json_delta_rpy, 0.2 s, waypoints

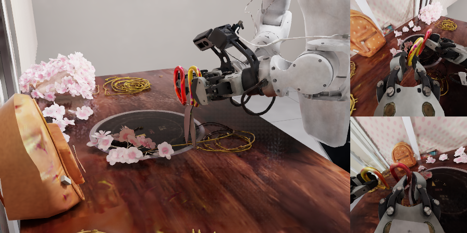R 392 -93 154, 100 8 2, 9 -92 -37, 12. L 391 20 174, 59 -75 -30, -79 -62 -2, 13. Camera 747 725 438, -36 -85 -38, -92 39 0

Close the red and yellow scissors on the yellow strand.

{"right": {"position": {"x": 0.0, "y": -6.1, "z": 22.8}, "rotation": {"roll": 1.1, "pitch": 0.0, "yaw": -0.2}, "grip": 0.00}, "left": {"position": {"x": -0.9, "y": -6.6, "z": 24.8}, "rotation": {"roll": 1.2, "pitch": 0.1, "yaw": 0.0}, "grip": 0.00}}
